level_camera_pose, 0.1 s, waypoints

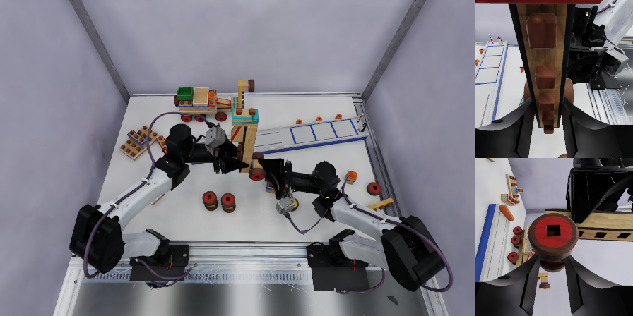R 62 722 399, -99 -3 16, 4 -100 4, 31. L 7 679 400, 100 3 1, 1 -4 -100, 31. Camera 960, -2 86 51, 100 2 0
R515681350401497516504400504031 L502670350600503501501496400031

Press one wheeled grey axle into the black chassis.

R514678348401500513500400502000 L503668349600500498498499400000
